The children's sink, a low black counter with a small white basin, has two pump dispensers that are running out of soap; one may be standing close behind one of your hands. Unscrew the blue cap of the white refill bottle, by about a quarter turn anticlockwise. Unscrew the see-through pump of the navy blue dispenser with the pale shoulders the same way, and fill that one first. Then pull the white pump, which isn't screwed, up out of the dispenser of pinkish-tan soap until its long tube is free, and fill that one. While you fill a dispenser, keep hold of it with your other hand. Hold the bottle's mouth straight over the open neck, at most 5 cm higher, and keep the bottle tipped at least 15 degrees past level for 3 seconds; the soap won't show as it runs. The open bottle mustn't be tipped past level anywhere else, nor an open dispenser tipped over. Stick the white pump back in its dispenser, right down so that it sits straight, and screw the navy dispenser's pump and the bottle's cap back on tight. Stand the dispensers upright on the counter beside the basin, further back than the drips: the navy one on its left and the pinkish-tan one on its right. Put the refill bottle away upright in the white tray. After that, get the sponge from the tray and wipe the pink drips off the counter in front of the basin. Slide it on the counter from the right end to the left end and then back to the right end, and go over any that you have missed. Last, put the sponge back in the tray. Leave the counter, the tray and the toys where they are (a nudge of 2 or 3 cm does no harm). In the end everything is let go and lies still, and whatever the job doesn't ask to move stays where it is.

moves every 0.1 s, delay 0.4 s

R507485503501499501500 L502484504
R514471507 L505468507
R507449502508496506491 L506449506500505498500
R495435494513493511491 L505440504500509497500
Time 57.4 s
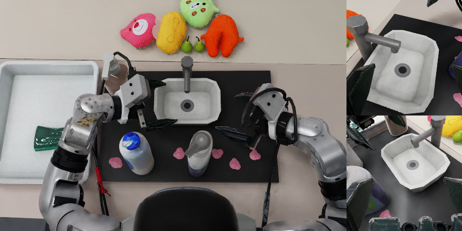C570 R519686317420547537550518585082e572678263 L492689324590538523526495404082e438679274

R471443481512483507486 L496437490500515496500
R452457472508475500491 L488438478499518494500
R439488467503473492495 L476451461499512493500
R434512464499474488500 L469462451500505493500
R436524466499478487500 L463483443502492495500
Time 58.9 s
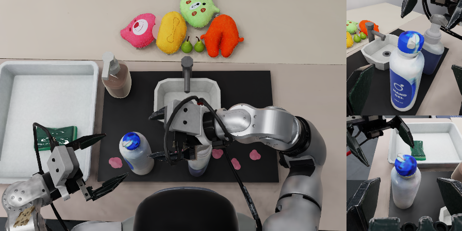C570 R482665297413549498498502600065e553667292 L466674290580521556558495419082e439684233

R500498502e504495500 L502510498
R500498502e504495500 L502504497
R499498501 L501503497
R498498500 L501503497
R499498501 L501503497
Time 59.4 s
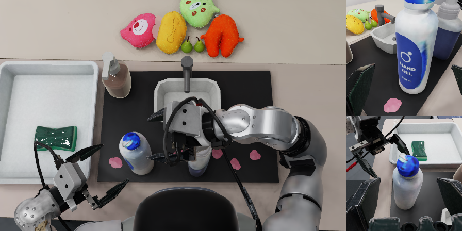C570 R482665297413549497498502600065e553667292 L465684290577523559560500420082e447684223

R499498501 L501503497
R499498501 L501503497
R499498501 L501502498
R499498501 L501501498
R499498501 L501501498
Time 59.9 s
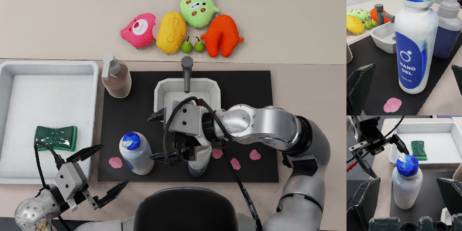C570 R482665297413549497498502600065e554667292 L465684290578523559560500420082e447684223

R499498501 L501501498
R499498501 L501501498
R499498501 L501501498
L501501499
hold
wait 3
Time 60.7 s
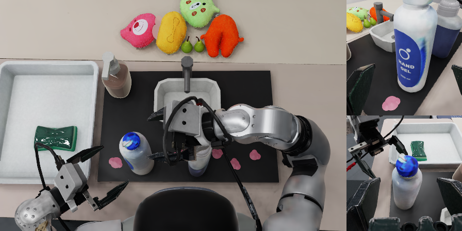C570 R482665297413549498498502600065e553667292 L465685290578524559560499420082e448684223

R488505500 L510504505
R477511500 L518507511
R473514502 L524510516
R477514504 L526510517
R487509504 L523509515e500505509
R495504503 L520508513e498504507
R499501502501501500460 L512504507
R499500501501500500460 L506501504
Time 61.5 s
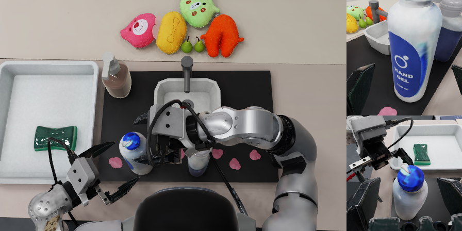C570 R473669297412548496497503600065e548668293 L472688294578524558560498420082e448686225

R500500501501500500466 L502500502501500500460
R500500501501500500485 L501500502501500500460
R500500501501500500485 L501500502501500501471
R500500502501501500485 L502499500501501500484
L502499500501501500484
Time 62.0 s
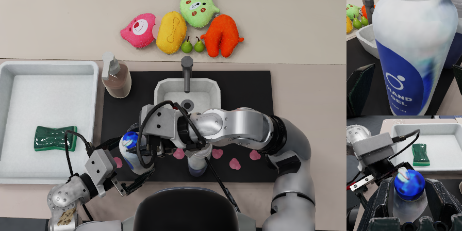C570 R472670297413549497498502600032e546669294 L477690296578524557559497420068e448687227

L502499500501501500484
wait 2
L502499500
hold
R500499501500494500490 L501499499500507500490
R500499500500486500490 L501499499500514500490
R500498498500477500490 L502499496500522499490
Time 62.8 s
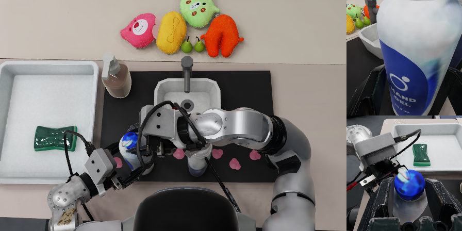C570 R472670297413549497497502600032e547668294 L476690297577524559561498421055e448687228

R500498497500473501490 L501498494500526499490
R500498497500470501490 L501498494500528499490e472491530
R500498498501469501490 L500498495499529499490e472488532
R501498500501470501490 L500498495499528498490
R501498500501472502490 L500497496499527497490
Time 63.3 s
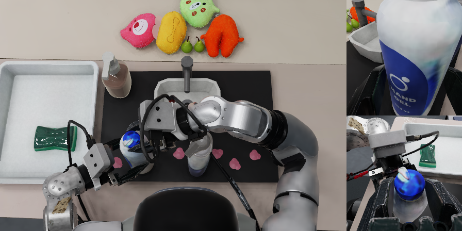C570 R472670297416549477476503597033e547665295 L477690297588525541542499409055e442687235

R502498501501476501490 L499498496500523498490
R503498501501479501490 L498498497500520499490e487486526
R502498502500487501490 L499497498500512499490e488487515
R502499503500495501490 L499497500500505498490
R502491503 L501497501
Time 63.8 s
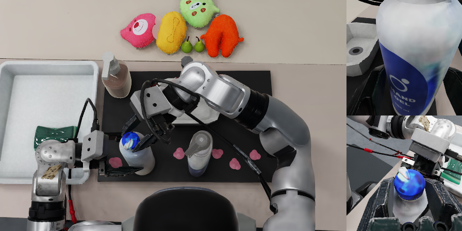C570 R472669296434548443436503576033e541659298 L477690295597524500501498400055e434684248

R502481502 L500497501
R501477503e502478503 L499497502
R501477502e503479502 L499497502e491489502
R502486499 L499497503e491489501
R501493496498498501490 L498497504
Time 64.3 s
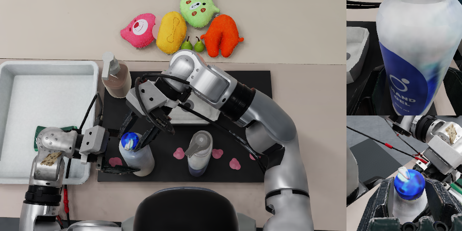C570 R472667295442549435426502568033e537657298 L477690295597523490490498401055e431681253

R502495499 L499497505
R502495499 L498497505
R502495498 L498497505
R502496498 L498497505
R502495498 L497497505
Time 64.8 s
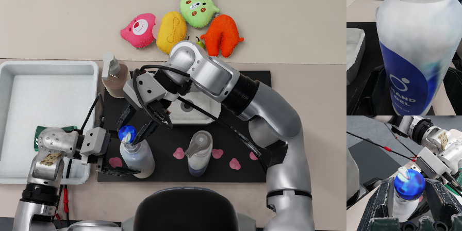C570 R472663297440549437428501570033e537652299 L477690294596523487487498401055e429679254

R502495498 L497497505
R502496498 L498497504
R502496498 L498497504
R502496498 L498497504
R502495498 L498497504
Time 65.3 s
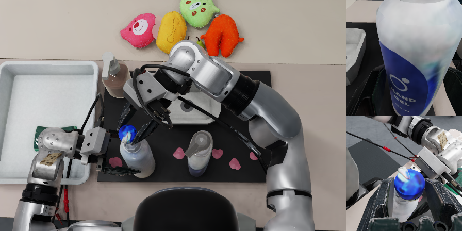C570 R472662297440549437428501570033e537652299 L477690294597523488488498401055e429679254

R502496498 L498497504
R502496498 L498497503
R502495498 L498498503
R502495498 L498498503
R502496498 L498498503
R502496498 L498498503
R502495498 L498498502
R502495498 L499498502
R502495498 L499498502
R502496498 L499498501
R502496498 L499498501
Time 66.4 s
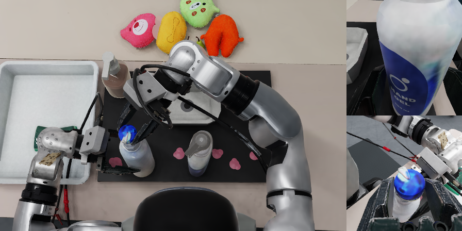C570 R472662297440549437428501570033e537651299 L476690295597523489489497401055e429679254

R501496498 L499498501
R501496498 L499498501
R501497498 L499498501
R501497498 L500498501
R502497499
R502497499
R501497499
R501497499
